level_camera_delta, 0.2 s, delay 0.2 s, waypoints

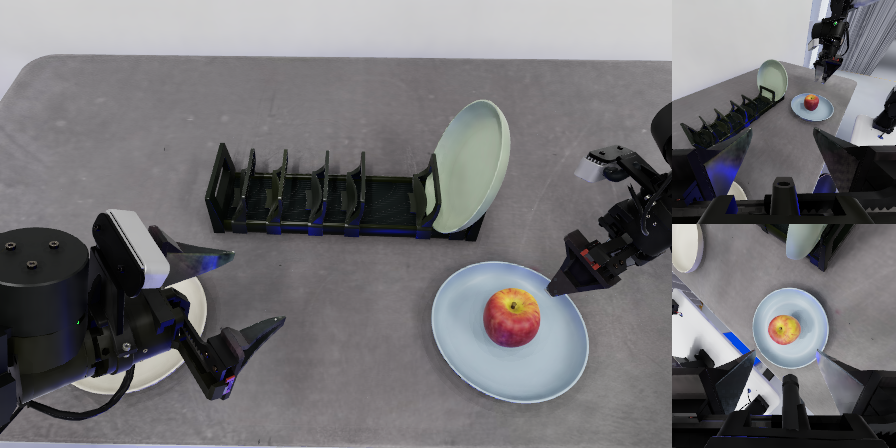R 269 490 305, -43 90 -5, 75 39 53, 84. L -83 412 242, 72 42 55, 61 0 -80, 85. Camera 622, 0 79 61, 100 0 0

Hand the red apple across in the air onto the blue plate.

R502496498498499500501 L500500500500501499501
